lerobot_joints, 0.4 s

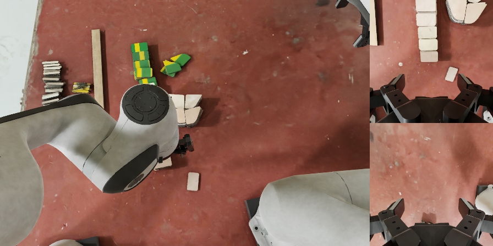R joints -8 -37 -14 -145 -9 107 29, 323 -427 357, -2 0 -100, -100 -1 2, 85. L joints -61 -17 6 -164 0 148 -99, 195 -10 147, -2 -1 -100, -3 -100 1, 85. Camera 6 -21 966, 30 -7 -95, -23 -97 0
{"right_j1.pos": -7.9, "right_j2.pos": -36.7, "right_j3.pos": -13.7, "right_j4.pos": -144.7, "right_j5.pos": -9.1, "right_j6.pos": 107.2, "right_j7.pos": 28.6, "right_grip.pos": 100, "left_j1.pos": -60.9, "left_j2.pos": -16.6, "left_j3.pos": 6.1, "left_j4.pos": -164.4, "left_j5.pos": 0.5, "left_j6.pos": 147.5, "left_j7.pos": -99.2, "left_grip.pos": 100}

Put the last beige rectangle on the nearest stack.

{"right_j1.pos": -7.9, "right_j2.pos": -36.7, "right_j3.pos": -13.7, "right_j4.pos": -144.7, "right_j5.pos": -9.1, "right_j6.pos": 107.2, "right_j7.pos": 28.6, "right_grip.pos": 100, "left_j1.pos": -60.6, "left_j2.pos": -17.5, "left_j3.pos": 5.6, "left_j4.pos": -165.3, "left_j5.pos": 3.2, "left_j6.pos": 147.5, "left_j7.pos": -102.1, "left_grip.pos": 100}
